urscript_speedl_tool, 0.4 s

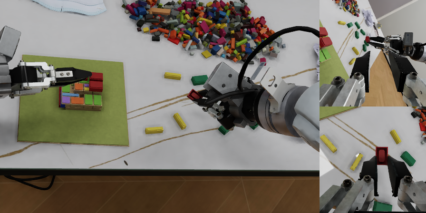R 256 789 629, -40 72 56, 49 -35 80, 16. L 41 723 586, 93 13 35, 26 -88 -39, 27. Camera 854, 18 78 59, 97 -23 0

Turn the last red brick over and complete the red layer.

speedl(in_tool([0.082, -0.022, -0.006, -0.34, 0.63, -0.83]), a=5) # right
rq_move(255) # right
speedl(in_tool([-0.024, -0.003, 0.076, -0.20, 0.03, -0.66]), a=5) # left
rq_move(185) # left
